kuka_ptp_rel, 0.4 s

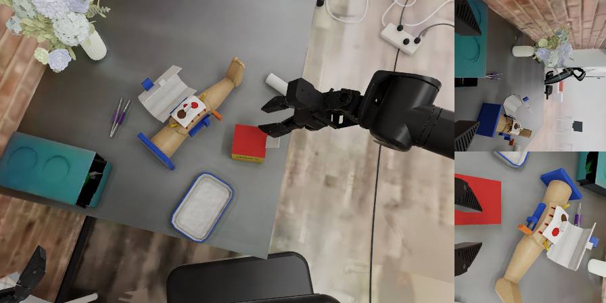R joints -107 -58 118 -109 -71 26 23, 503 -102 131, 24 59 -77, 95 -29 8, 44. L joints 27 7 76 -138 23 43 -78, 267 452 230, 89 -35 -29, -36 -93 1, 108. Camera 190 35 901, 29 -3 -96, -11 -99 0

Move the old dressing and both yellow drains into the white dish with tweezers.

R: PTP_REL {A1 -3.94, A2 -5.34, A3 5.63, A4 -4.29, A5 1.55, A6 -2.11, A7 4.96}
R: GRIP(44.2)
